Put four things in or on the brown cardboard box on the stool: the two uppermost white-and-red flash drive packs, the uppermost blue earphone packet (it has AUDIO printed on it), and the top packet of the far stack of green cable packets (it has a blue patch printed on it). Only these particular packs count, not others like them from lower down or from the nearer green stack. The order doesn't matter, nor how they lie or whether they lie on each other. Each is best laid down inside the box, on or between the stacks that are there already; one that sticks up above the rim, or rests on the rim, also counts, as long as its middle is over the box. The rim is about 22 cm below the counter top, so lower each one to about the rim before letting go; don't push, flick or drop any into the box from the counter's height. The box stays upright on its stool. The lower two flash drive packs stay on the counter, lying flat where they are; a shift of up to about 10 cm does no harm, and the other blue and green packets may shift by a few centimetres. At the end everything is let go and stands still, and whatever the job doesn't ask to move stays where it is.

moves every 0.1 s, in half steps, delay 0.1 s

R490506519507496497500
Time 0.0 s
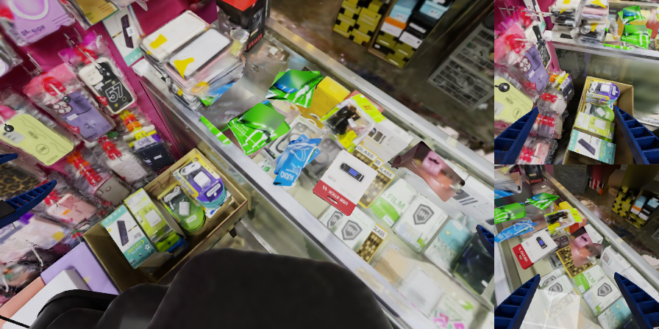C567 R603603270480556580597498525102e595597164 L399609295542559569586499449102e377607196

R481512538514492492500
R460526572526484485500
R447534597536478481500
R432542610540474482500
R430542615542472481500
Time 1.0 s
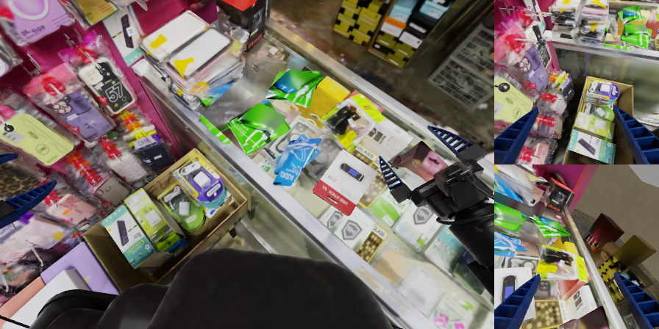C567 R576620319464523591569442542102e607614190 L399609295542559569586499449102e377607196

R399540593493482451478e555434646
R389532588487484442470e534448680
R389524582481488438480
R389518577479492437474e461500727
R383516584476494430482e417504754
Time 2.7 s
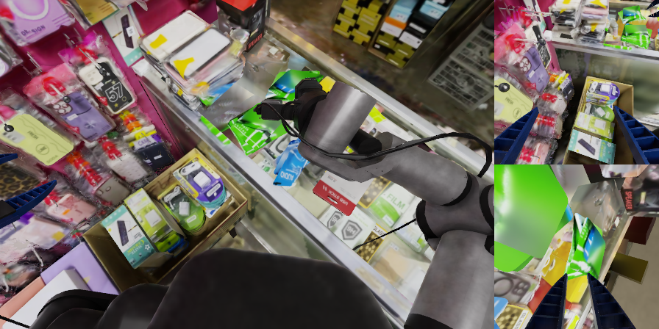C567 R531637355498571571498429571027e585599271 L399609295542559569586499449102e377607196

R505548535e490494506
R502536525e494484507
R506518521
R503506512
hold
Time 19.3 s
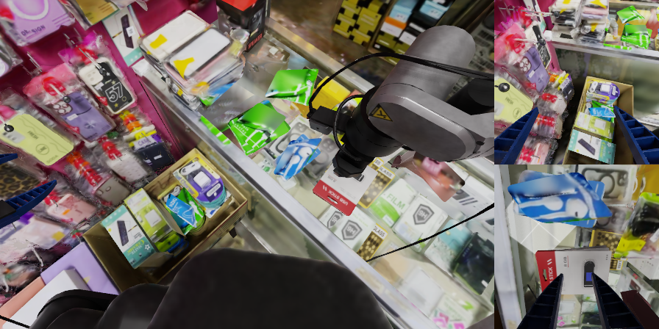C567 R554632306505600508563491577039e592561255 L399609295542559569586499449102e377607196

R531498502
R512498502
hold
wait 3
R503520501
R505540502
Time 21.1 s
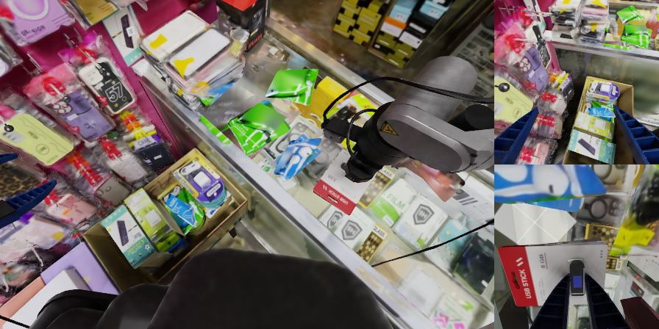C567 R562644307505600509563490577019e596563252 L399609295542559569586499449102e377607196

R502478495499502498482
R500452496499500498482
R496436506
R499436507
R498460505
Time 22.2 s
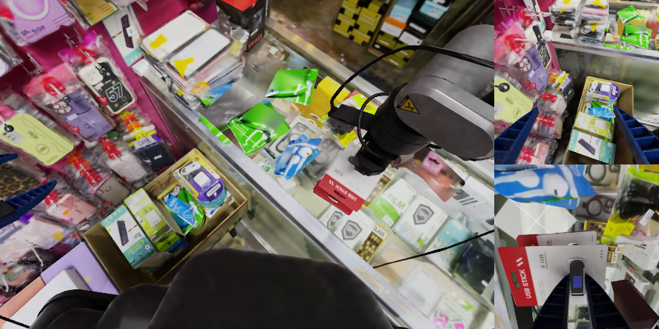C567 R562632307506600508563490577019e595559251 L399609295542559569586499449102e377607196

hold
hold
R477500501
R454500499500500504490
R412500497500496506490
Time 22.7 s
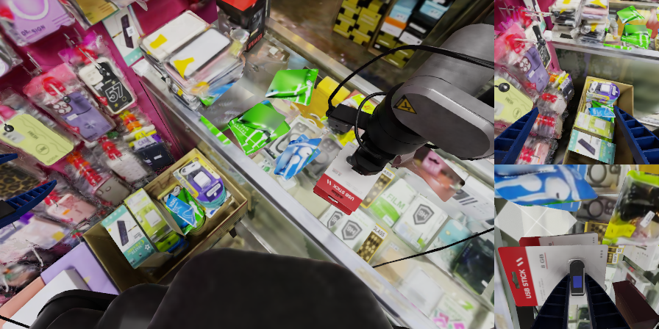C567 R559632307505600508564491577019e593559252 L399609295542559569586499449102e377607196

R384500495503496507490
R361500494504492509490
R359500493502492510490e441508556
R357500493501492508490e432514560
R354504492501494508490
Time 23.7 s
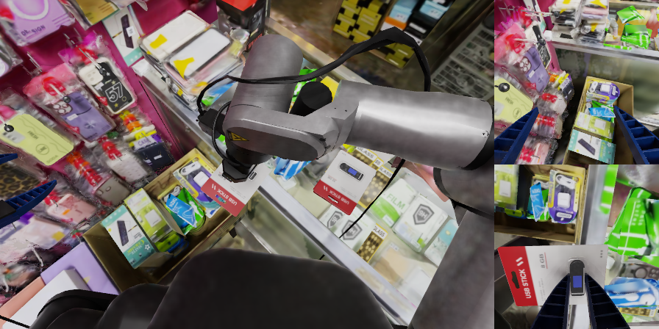C567 R488634305487598513559498580019e558561274 L399609295542559569586499449102e377607196

R370558492498500516490
R384582497498504516490
R399596500498506516490
R416614502497508514490
R425624502497510514490e461600520
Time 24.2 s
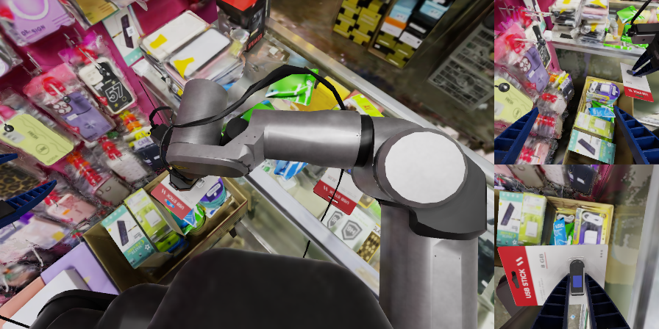C567 R461651306473595513561506579019e541573280 L399609295542559569586499449102e377607196

R435630500497510514490e467610515
R431630496494510517490
R447614498494508513490
R462598498496506510490
R478580500498504505490
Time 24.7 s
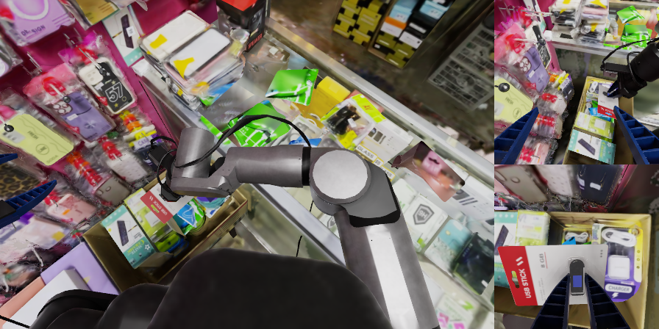C567 R445680307462591515565516574019e532595282 L399609295542559569586499449102e377607196

R491570495498504501490
R497558497
R498552496e496544491
R501530497498500501520e500530496
R499510492496500502520
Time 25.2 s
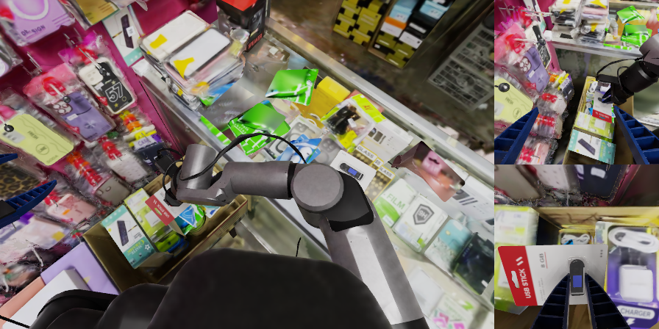C567 R443696308461591515567517573022e529605280 L399609295542559569586499449102e377607196

R498502496498500501516
hold
hold
R498502496
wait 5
R509480496
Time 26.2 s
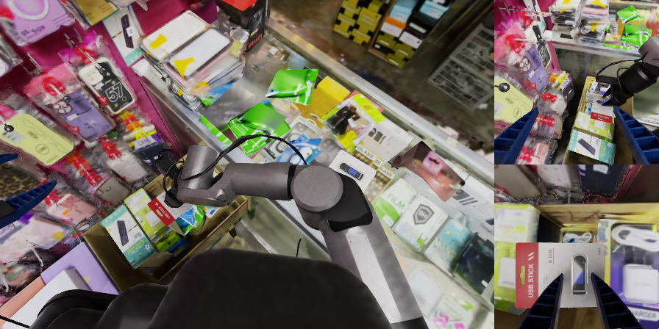C567 R443696307460591514567518572038e530604280 L399609295542559569586499449102e377607196

R519460494
R535418495501498497500
R545390493502498495500
R549372499503496490500
R554368500498496486500e534430504
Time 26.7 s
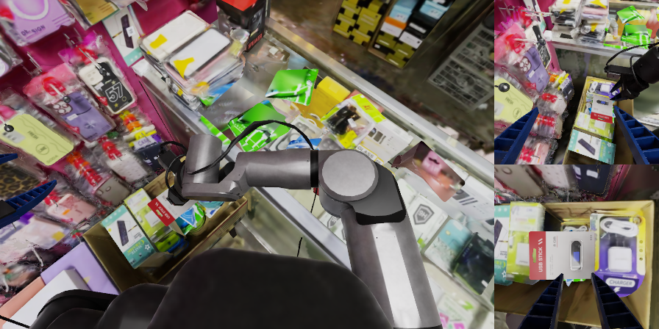C567 R451679305464592513567516572038e537595282 L399609295542559569586499449102e377607196

R554364506500496485500e525432498
R554366504498496486500
R567374505500496483500
R579382509500498485500
R601402509500498485500
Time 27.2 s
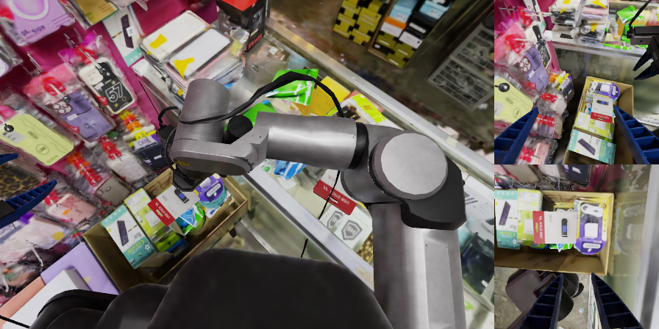C567 R468648304478597509567508574038e545577281 L399609295542559569586499449102e377607196

R616420509500498485500e568436477
R629448504499498487500e582450473
R639466508502498488500
R644488504499498487500
R642500503498500490500
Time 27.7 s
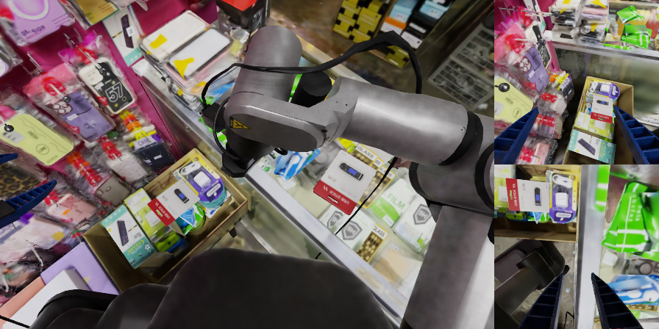C567 R499633306490599508565501576038e564566275 L399609295542559569586499449102e377607196

R643504500498500490500
R645502501498500490500e583478443
R643502502498500490500
R643500502500502489500
R636500501498500490500
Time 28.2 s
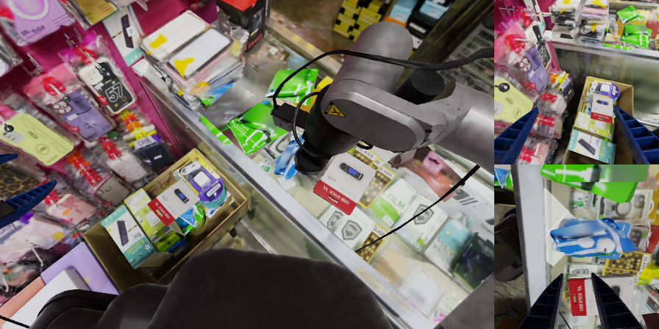C567 R535633306498600506564497577038e585563263 L399609295542559569586499449102e377607196

R630500501499500492500
R596498502500502494500
R567498501
R530498501
R512498502
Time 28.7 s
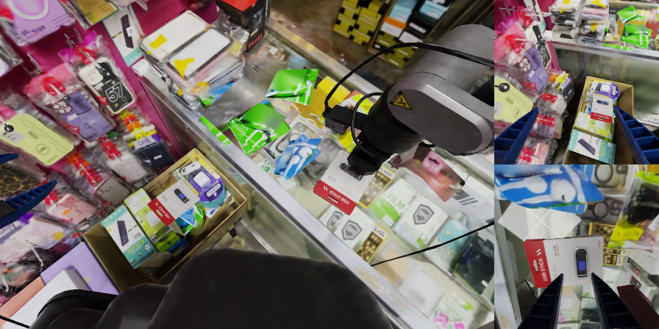C567 R560634306504600505564494577038e595561253 L399609295542559569586499449102e377607196

hold
hold
R503520503500496500500
R507540506500494500500
R509554501497492499500
R509554501498492501500
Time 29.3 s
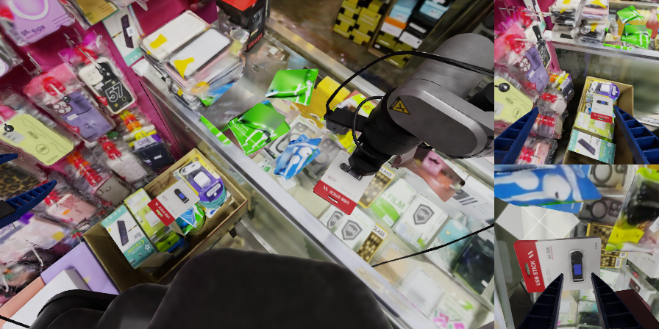C567 R561638308503600506562494578038e595562253 L399609295542559569586499449102e377607196

R506542498
R505530496
R502514499
R501506497e494488500
R501504497499500498462e493488499
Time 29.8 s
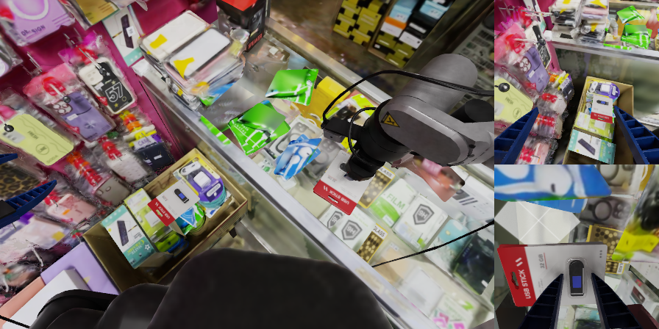C567 R562645308502600505560494580038e596565254 L399609295542559569586499449102e377607196

R501504497499500498462
R501504497499500498476
R501504497497500499482
R501478497498500501482
R501452497500500500482
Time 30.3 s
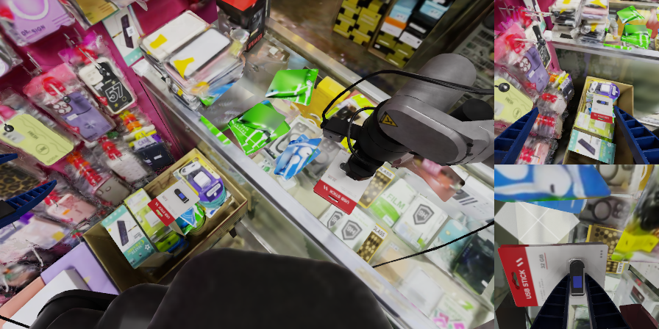C567 R562645308503600505560494580019e595563253 L399609295542559569586499449102e377607196

R500434504
R498434505
R498460505
R498484505
R498496501
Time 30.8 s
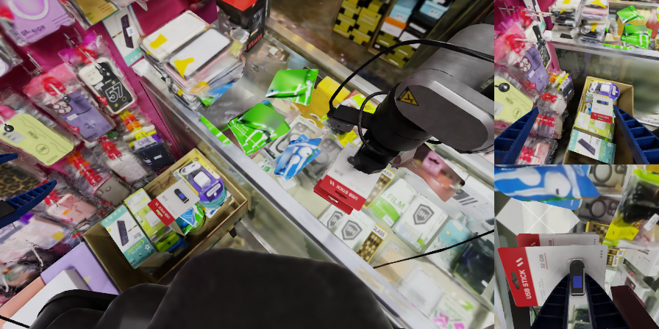C567 R562634308503600505560494580019e595560252 L399609295542559569586499449102e377607196

R498496501
R498496501
hold
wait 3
R478500498501498502490
R456500498
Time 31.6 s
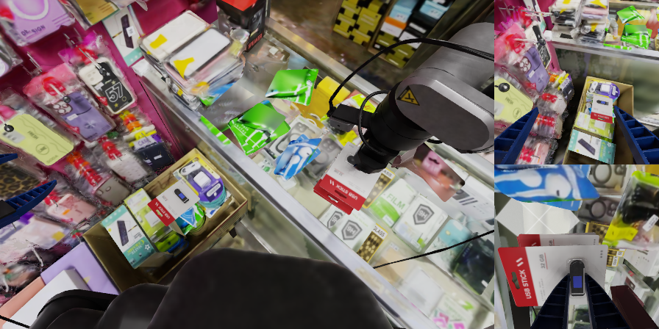C567 R561634308503600505560494580019e594560253 L399609295542559569586499449102e377607196

R412498497502498506490
R381498494503498507490
R365498492503494507490
R361498492503494507490e443504551
R358498491504496509490e438510553
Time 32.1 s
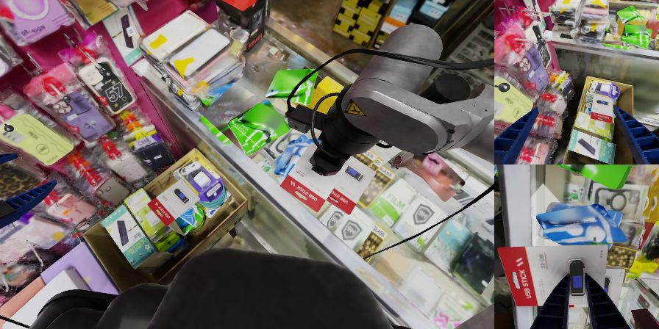C567 R536633307497600507560496580019e584558260 L399609295542559569586499449102e377607196

R355500490502494510490
R357500493502496510490
R357498493504496509490
R359504493504496509490
R357512493502498510490e407526538
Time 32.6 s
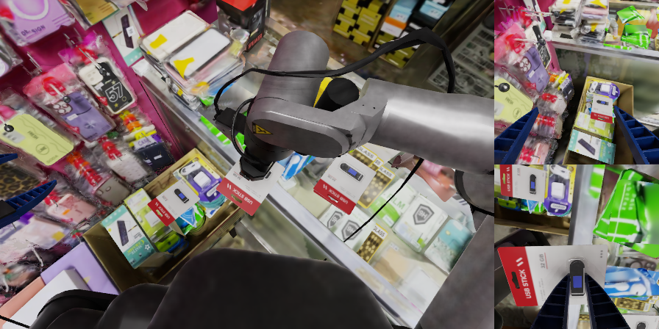C567 R496634305488599510558499581019e563560272 L399609295542559569586499449102e377607196

R363532497503502512490e414544537
R366552494500502515490
R381576494498504516490
R394592500500506515490
R416610500498508516490
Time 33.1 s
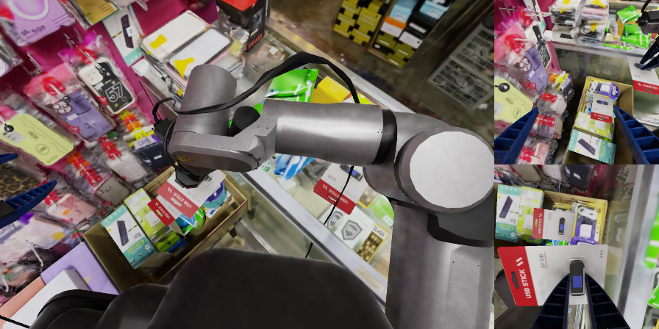C567 R464647305475596513561505579019e543571279 L399609295542559569586499449102e377607196

R425618500496510517490e463598521
R434626503495510515490e466608518
R428628497494510517490
R445612498497510514490
R462596498496508510490
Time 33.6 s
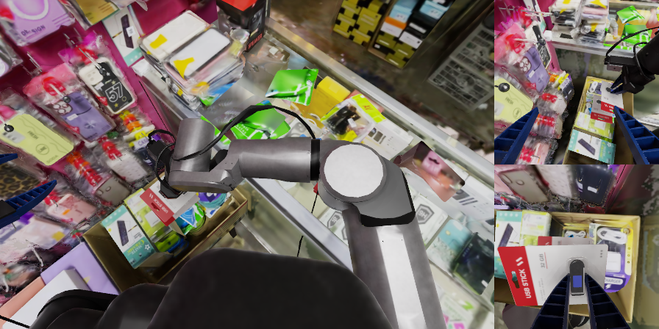C567 R447674307463592515565514575019e534590282 L399609295542559569586499449102e377607196

R478578498498504505490
R490570497
R497558497e493548492
R501552497e497546493
R498528494496502502520
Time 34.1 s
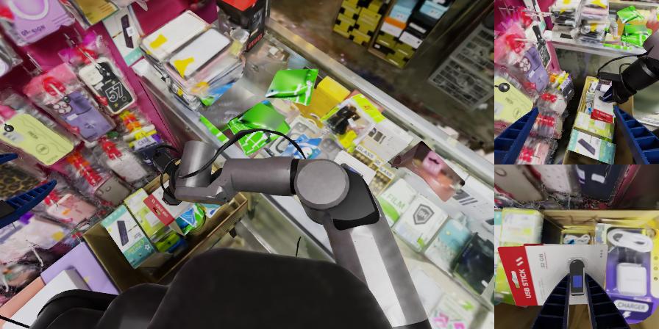C567 R443692308461591515566516573019e529602280 L399609295542559569586499449102e377607196

R496508495498500501520
R497502499498500501516
R497502497
hold
R498500496
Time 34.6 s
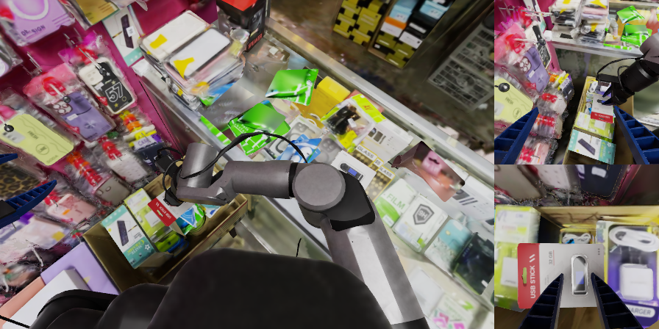C567 R443694307461591514567517573038e530604280 L399609295542559569586499449102e377607196

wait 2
R507482495
R514464492
R530430488503500501509
R541408479503500501509
R546402469503498501529
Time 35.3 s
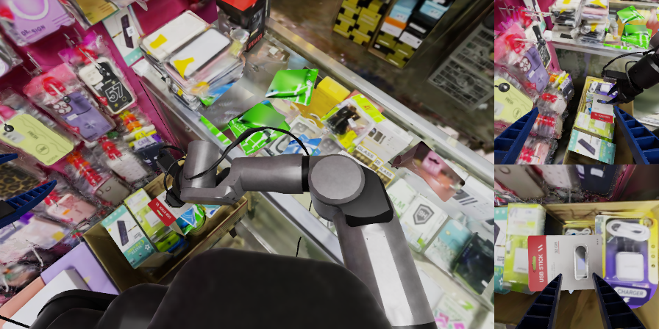C567 R447685304461591514567518572043e535599282 L399609295542559569586499449102e377607196

R545406458502498499525
R536430466502496499523e548472502
R521452478503498501512e537492500
R510480487499500503506
R503492497
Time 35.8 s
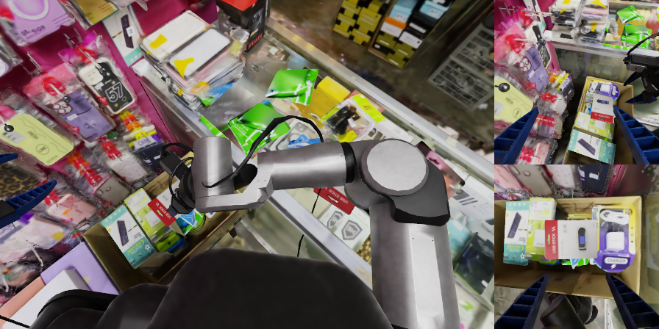C567 R456667297461591515567517572079e547589283 L399609295542559569586499449102e377607196

hold
hold
hold
hold
hold
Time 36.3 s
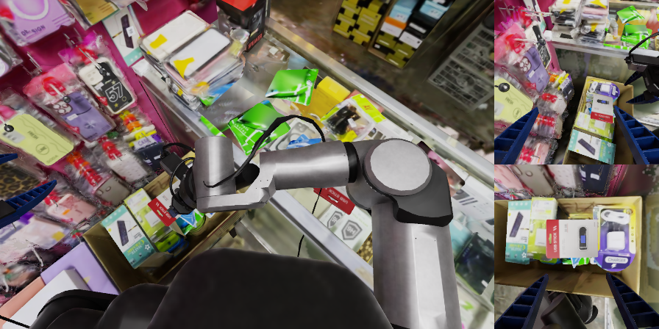C567 R456667297460591514566518573080e548589283 L399609295542559569586499449102e377607196

hold
hold
hold
hold
hold
